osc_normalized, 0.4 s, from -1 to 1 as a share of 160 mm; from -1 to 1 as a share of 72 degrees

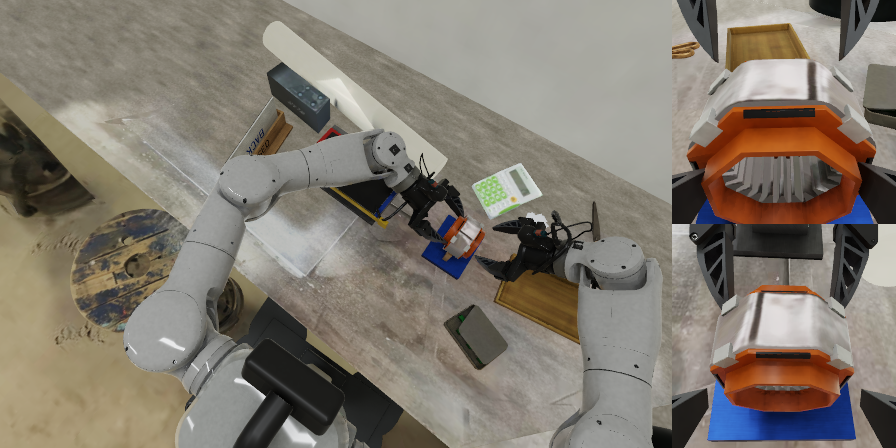R 526 -182 136, 3 68 -73, 100 -3 1, 84. L 527 -87 101, -4 -88 -47, -100 5 -1, 84. Camera 119 -26 954, 28 20 -94, 57 -82 0

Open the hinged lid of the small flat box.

[0.000, 0.000, 0.000, 0.000, 0.000, 0.000, -0.86, 0.009, 0.096, 0.056, 0.000, 0.000, 0.000, -0.87]
